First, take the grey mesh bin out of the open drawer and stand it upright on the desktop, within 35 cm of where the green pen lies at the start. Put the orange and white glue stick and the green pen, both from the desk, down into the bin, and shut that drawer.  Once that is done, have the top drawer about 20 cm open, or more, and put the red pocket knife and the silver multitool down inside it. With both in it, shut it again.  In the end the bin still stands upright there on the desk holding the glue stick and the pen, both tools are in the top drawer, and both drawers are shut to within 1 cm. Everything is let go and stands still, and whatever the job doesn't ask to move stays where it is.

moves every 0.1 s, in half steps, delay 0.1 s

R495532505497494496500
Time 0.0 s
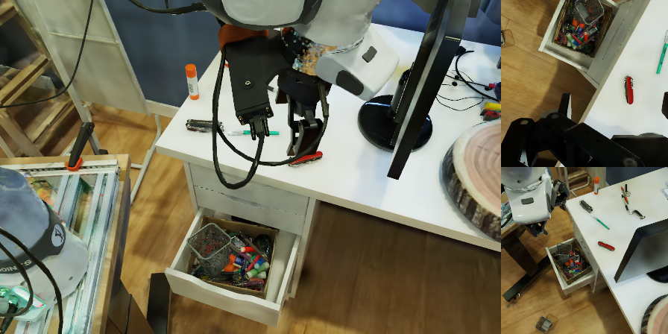C552 R514611353490597520484478596088e412499322

R488566509495488495500
R472616514492480493492
R457656517488476492492
R446678517486474493488
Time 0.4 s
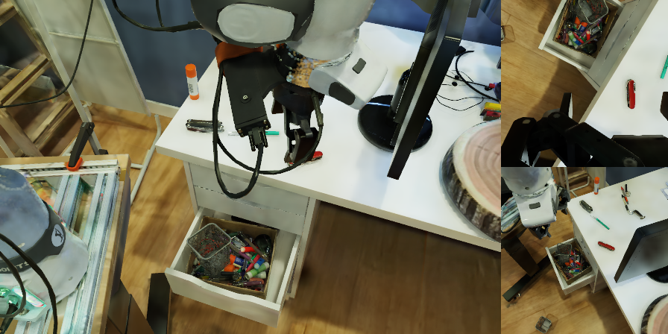C552 R512623356491598517477481596080e417500323

R442688518486472493494
R442688518486470493490
R446686517486468493495
R447686519487470495491
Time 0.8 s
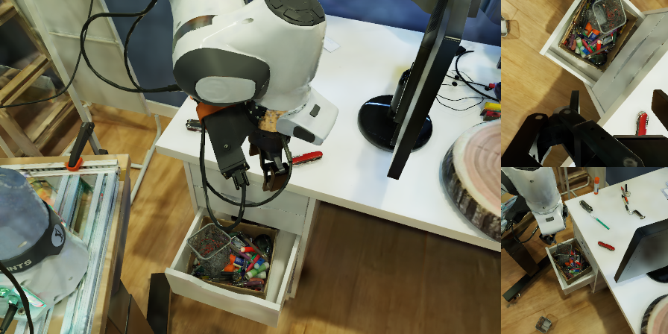C552 R503651359493599510464488593068e431503329

R449686521487472495495
R451688520489474494490
R454690522489478494494
R454692522489478494490
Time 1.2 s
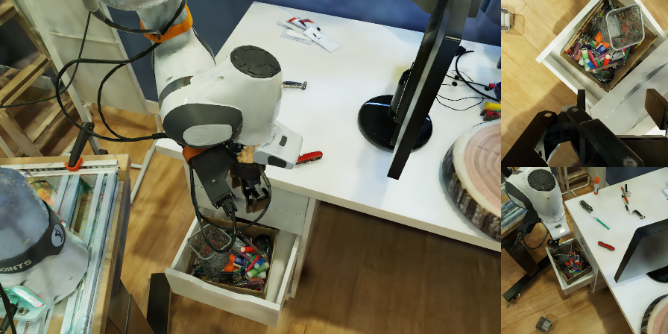C552 R494677363495600503451495587057e451513340

R456694524487478495495
R462696522487480495491
R466698521486480493495
R473690516486484493490
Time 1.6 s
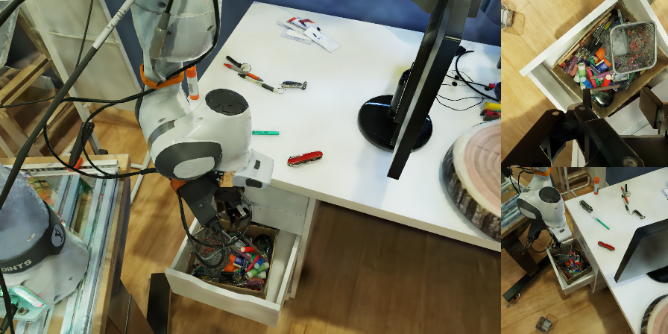C552 R485703366497600496441502581047e466534358

R477680509488488490495
R481646508491488494494
R481614508493486497500
R493570508496490499500
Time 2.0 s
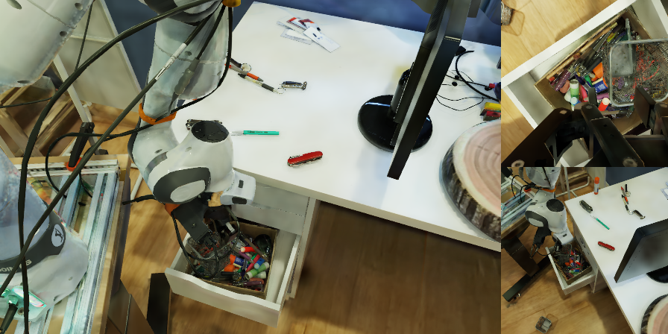C552 R478726368499600490435507575040e470555372

R507534505
R515510501
R516498499
R512496498
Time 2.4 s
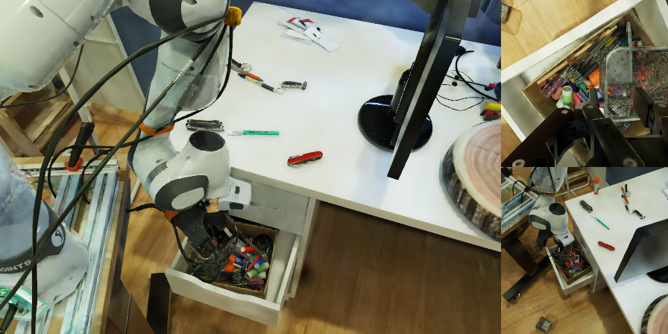C552 R478731369500599490433507574040e470562375

R507496496
R502496498
R500496500
R498496500
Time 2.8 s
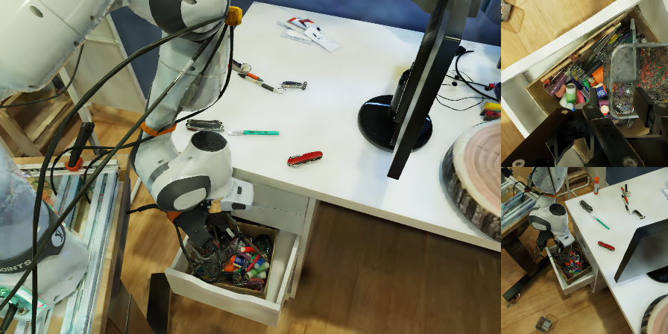C552 R480731369500599490433508574040e470563375

R498496500
R498496500
R498496500
R498496500
R500496500
R500496500
R500496498
R498496498
R498498498
R497498496
R500524498500498500500
R500548500502496498500
R502570500
R504590499
R504596501
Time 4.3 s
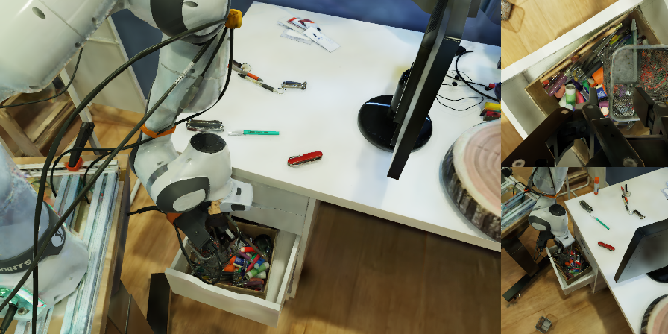C552 R479734368500599489432508573040e470566376

R504596501504496497500
R504576501502498498500
R504558499
R505540503502500500461
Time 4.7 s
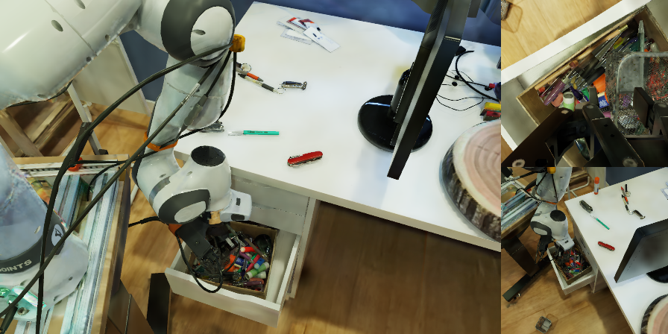C552 R479743367501599489432509572039e471574377

R507530505502500498461
R507524505502502498463
R505524503502502500473
R504524501502502500481
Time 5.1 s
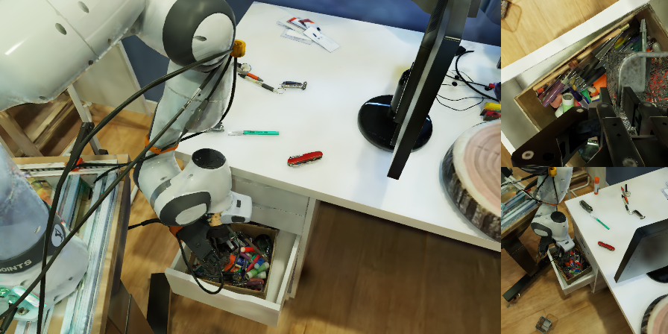C552 R479743367501599489432509572010e471576377

R502526500502502500490
R500498500502502500495
R498470500500502500495
R496434499500504500495
R492400500
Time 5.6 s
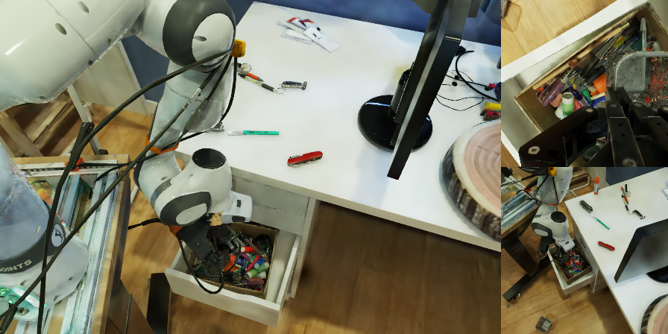C552 R479743368501599489432509572006e471573377

R490360500
R488332500
R485308499501502504495
R482292493499500506495
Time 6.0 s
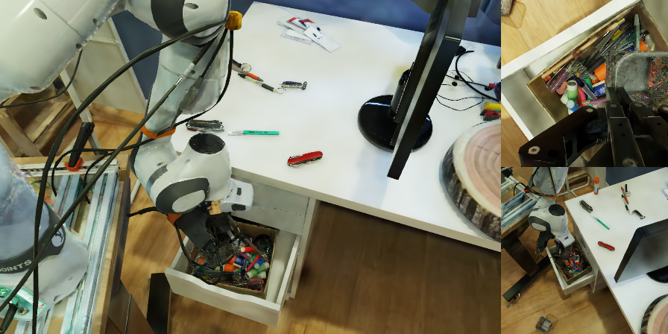C552 R481727369503600491433509573006e468558374

R480286490502500508495
R479284488502500508495
R475290489504500507495
R475296489503500505495
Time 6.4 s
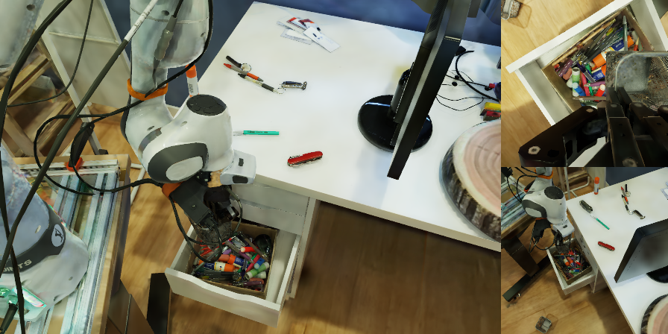C552 R481700369501600491433507574006e458532366

R472308494503496505495
R469316498503494504495
R471328506505494503495
R472336512507498503495
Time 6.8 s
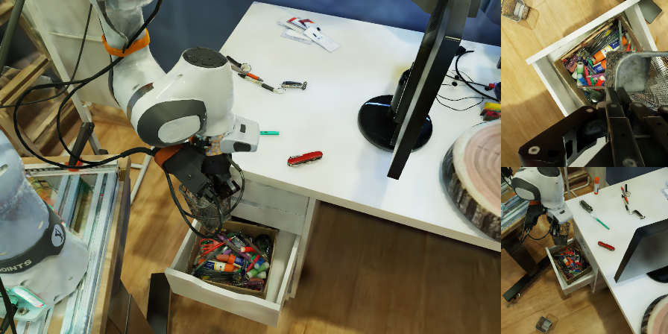C552 R482676368500600491431507572006e440511351

R482338543509500504495
R498336570511502504495
R516366615511504506495
R533398648511506506495
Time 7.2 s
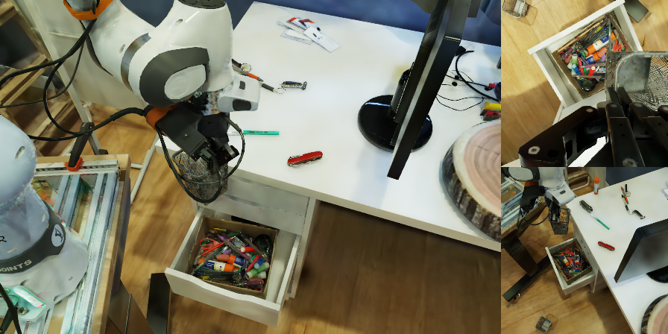C552 R482655377498600495430503572006e428502335

R548444670509506504495
R556482680
R565510683499498504495
R571526683
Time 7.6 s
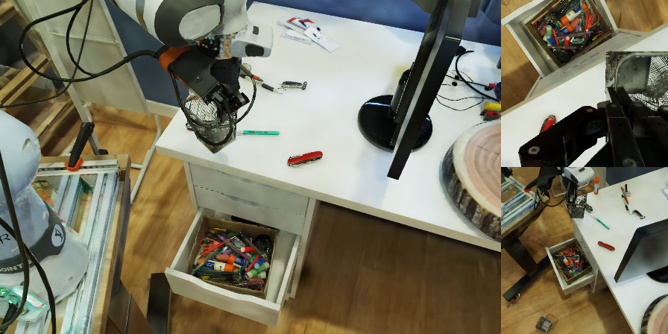C552 R487645402497600503433496574006e427503338

R578530686496498503495
R578530690
R574540681499498504495
R570550671
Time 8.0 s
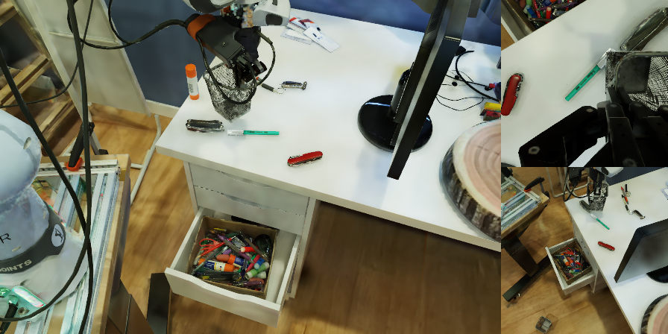C552 R496648428496600503432495573006e433512358

R565576634502498502495
R560596600504500497495
R542594553500500498495
R527580523498498498495
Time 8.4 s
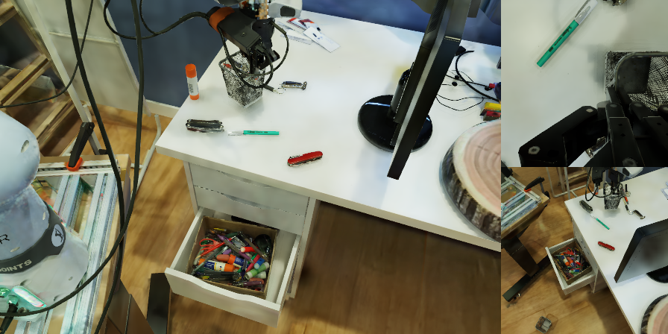C552 R503659444497600504432495573006e438522371

R517548513
R511520512
R504516509
R502516508
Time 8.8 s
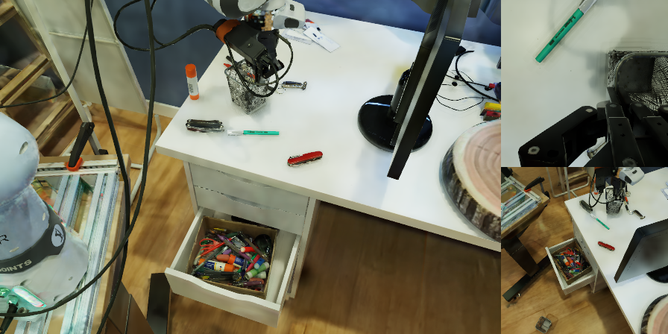C552 R505663444498600503432496573006e440527375

R502516508
R502516508
R502516508
R501516506
R501516504
R500516500
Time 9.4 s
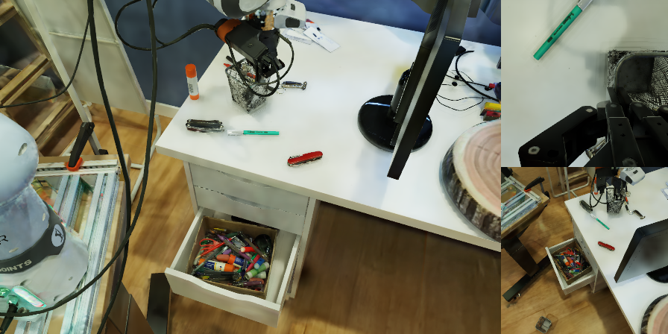C552 R506663445497600504432495573006e441527375

R498516498
R498516498
R498516498
R498516498
R497516496
R497516496
R497514496498500500530
R497514496498500500530
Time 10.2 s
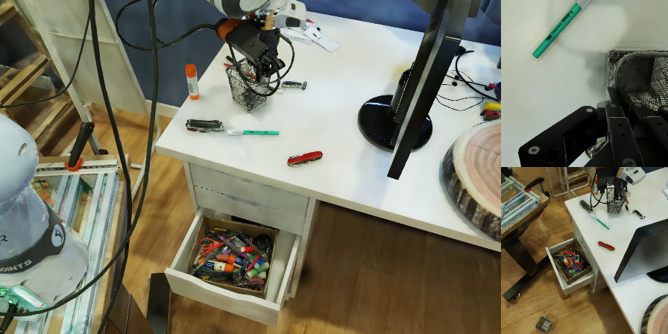C552 R506663446497600504431495573007e441528376

R497512496498500500528
R502498502500502500520
R506454499500502500511
R505418493498500500500
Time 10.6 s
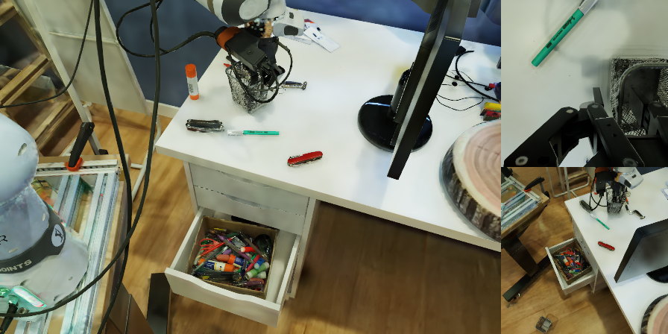C552 R505667445497600502431496572036e442529376

R484386493496496501500
R460364492494492501500
R406380509495482497500
R358404524495474495500
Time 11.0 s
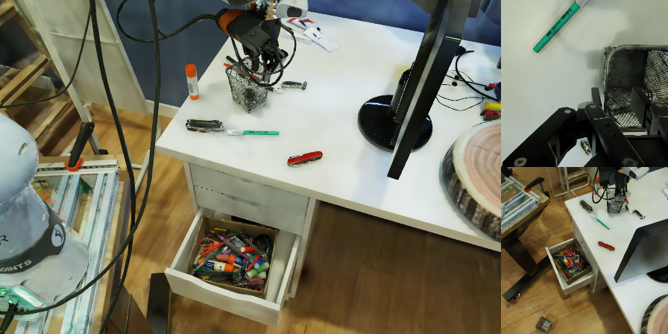C552 R504654449497600503428496569036e438524373

R323446531496468493509
R307478532496464493509
R319504525496464493516
R336520518496466493509
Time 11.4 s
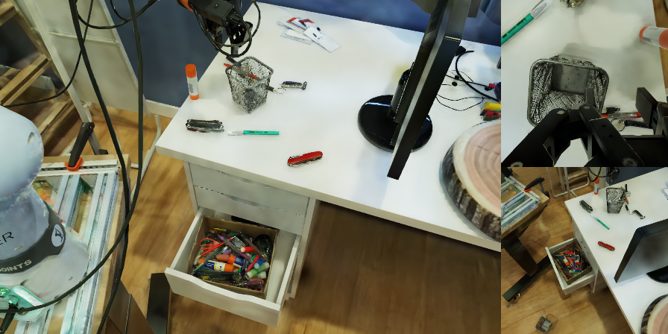C552 R477649459499600502416498555047e430519371

R375522499495476495512
R410520488495482497500
R455508481497492496500
R485500479
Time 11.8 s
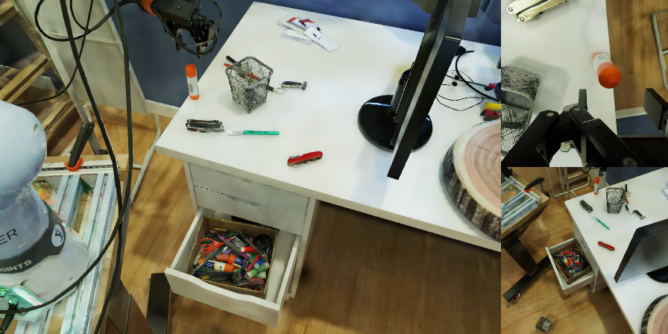C552 R459654462498600500410498545059e425519373

R502494479
R504492481
R504492481
R502490481
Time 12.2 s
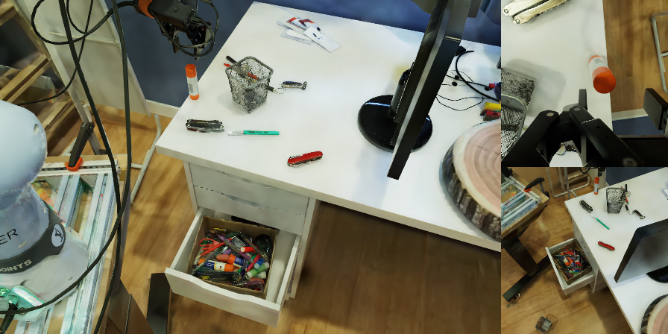C552 R459655461499600500410499544059e424519373

R499488484
R498488488
R497488495
R495494497
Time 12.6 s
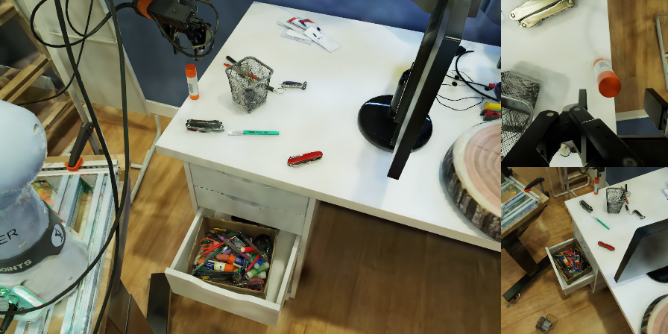C552 R460653459500600500411500545059e424518371

R496498501
hold
R500504502
R502504502
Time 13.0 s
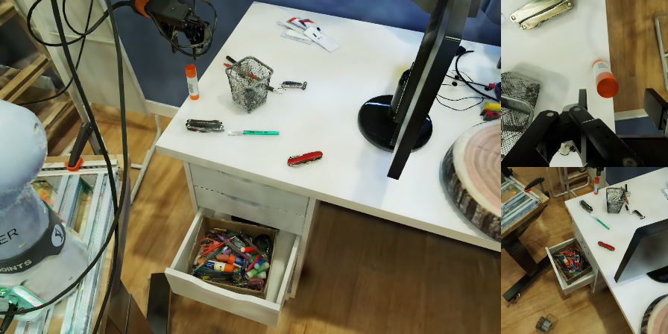C552 R459653459500600500410500545059e424517371

R502504502
R503504504
R501504504
R501504504
R501504504
R501504504
R502526510
R503548514
R503568516
R504578518
